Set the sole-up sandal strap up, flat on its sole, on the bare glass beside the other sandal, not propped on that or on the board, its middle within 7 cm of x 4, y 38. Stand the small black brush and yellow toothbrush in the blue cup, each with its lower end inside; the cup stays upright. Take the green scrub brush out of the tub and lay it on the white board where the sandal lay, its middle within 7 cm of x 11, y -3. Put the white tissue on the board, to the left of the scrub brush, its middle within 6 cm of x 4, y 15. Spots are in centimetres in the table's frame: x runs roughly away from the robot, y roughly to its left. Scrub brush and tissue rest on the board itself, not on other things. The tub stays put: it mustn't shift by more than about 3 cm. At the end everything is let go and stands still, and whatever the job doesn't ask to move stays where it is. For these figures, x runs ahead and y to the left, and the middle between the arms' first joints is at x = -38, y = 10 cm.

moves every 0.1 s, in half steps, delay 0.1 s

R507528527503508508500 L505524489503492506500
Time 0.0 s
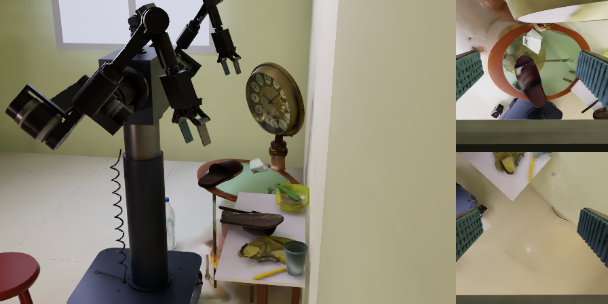C520 R478611574531595498554480419086 L505611818531595497552480417085

R516558555508516515500 L512548481505482511500
R521582578510518521500 L517570472508476515500
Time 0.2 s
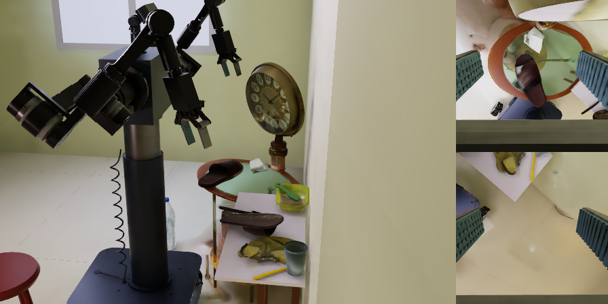C520 R480614577528596498550484415085 L506614816529596499556483419085

R522594590511520525500 L519584468508472515500
R518598595511520523460 L521590468507472513500
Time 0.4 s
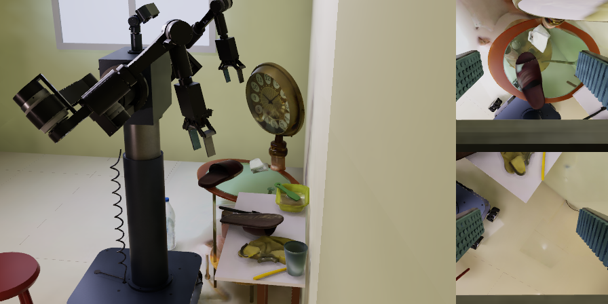C520 R482623586521598500544491411085 L508621813523597505565488425085

R518598595510522519460 L523590469507472511500
R516596593510522517460 L523592473507474507500
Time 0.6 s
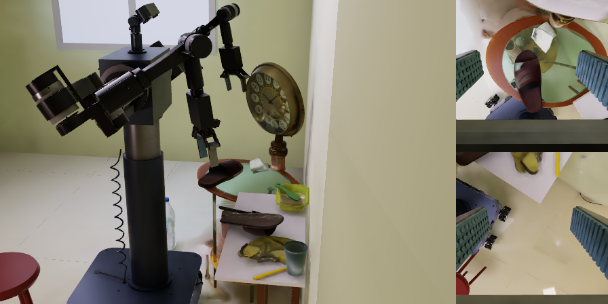C520 R485633596513599503537498407066 L510631809518598510573493432085

R514596595510522515475 L523594475506474503500
R513598597507522511495 L524594477504474500500
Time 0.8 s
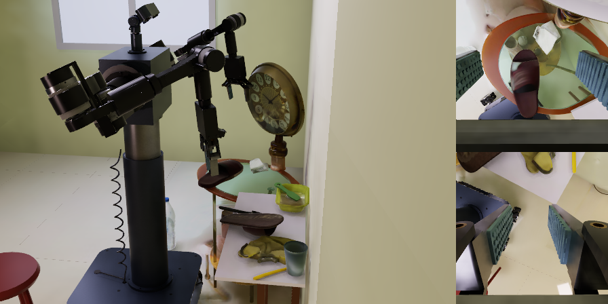C520 R486643606508599506528503404033 L512640806515598514580496440085

R511598597507524509500 L524594479504476498500
R507596598509524505500 L524596481504476496500
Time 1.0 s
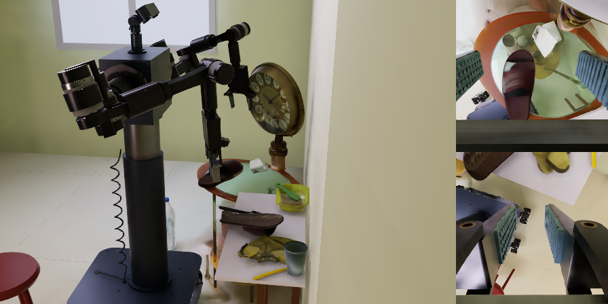C520 R488653617505600508518507402029 L515650804514598516586497448085

R507594600508524503500 L526596483503476494500
R505592602506522501500 L525596485501476492500
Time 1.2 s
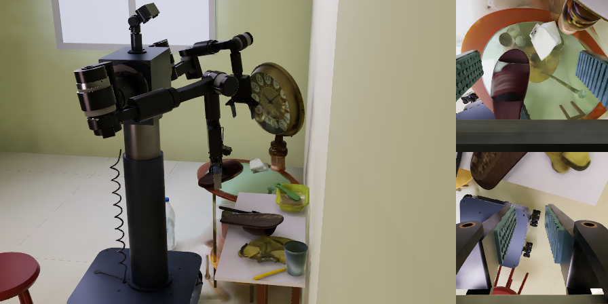C520 R489663627505599511508511401029 L518660802514597519590495456085

R502590606504522502500 L525596485501476490500
R502584610502524500500 L525596487501476490500
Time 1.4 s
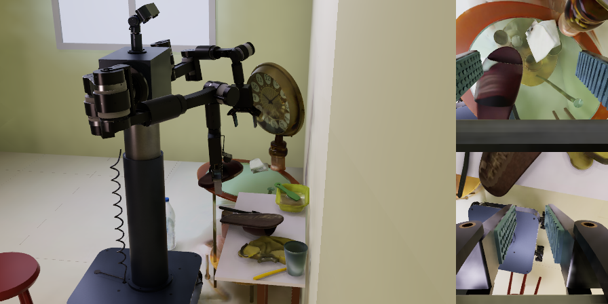C520 R490673638506599513499513401029 L520670800516597520593492465085

R503580614500524500500 L525596487499476490500
R503570618496524500500 L527594489499474488500
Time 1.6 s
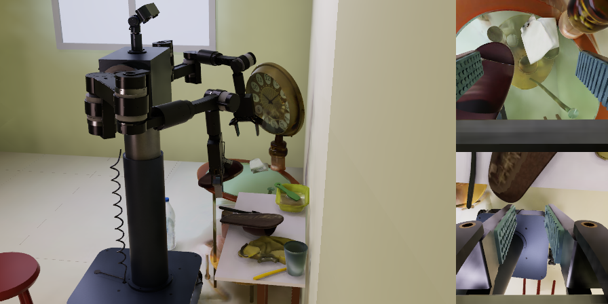C520 R491681649507599512488513402029 L523680798518596522596488473085

R501562623494524501500 L527594493499474488500
R500556627492524499500 L524580495497480488500
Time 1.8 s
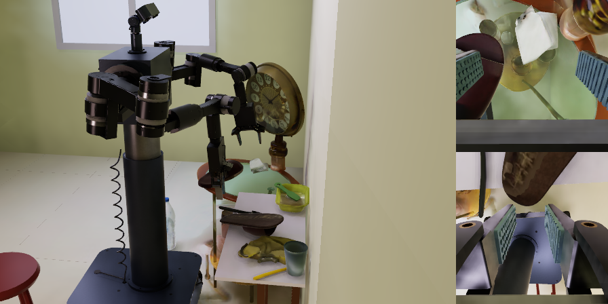C520 R492688662508599510477512403029 L526690797520595523597484483085

R498554627490528499500 L520566500497484490500
R497544615490524499500 L512536503500490496500
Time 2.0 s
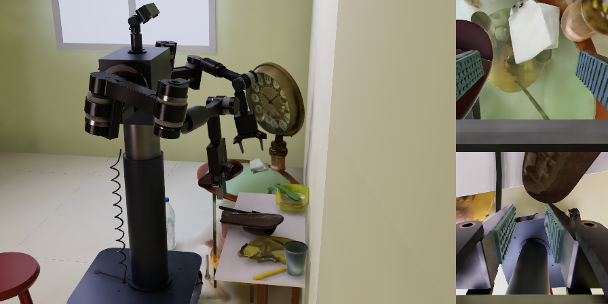C520 R492694674509599506467508406029 L528698796522595523597480490085

R495536601492520499500 L504510502
R496520557496512498500
